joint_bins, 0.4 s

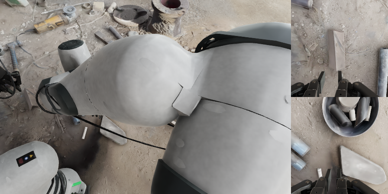R joints -90 -28 146 -115 33 130 45, 288 197 98, -17 2 -99, -18 -98 1, 16. L joints 35 2 -2 -144 0 145 2, 390 557 135, 0 0 -100, 50 -87 0, 29. Camera -1 3 759, 49 -5 -87, -3 -100 4

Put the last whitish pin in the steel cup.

129 120 134 141 136 117 126 44 128 128 128 128 128 128 128 83
